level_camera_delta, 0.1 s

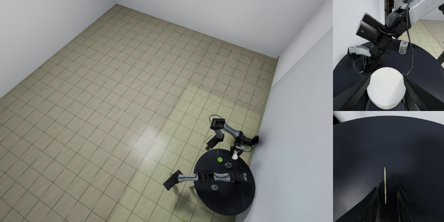R 699 1647 123, 60 80 4, 8 -1 -100, 32. L 640 1481 295, -29 29 -91, -95 -2 30, 48. Camera 2056, 0 88 47, 100 0 0

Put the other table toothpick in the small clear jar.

R496513505501498502501 L500500500500500500489
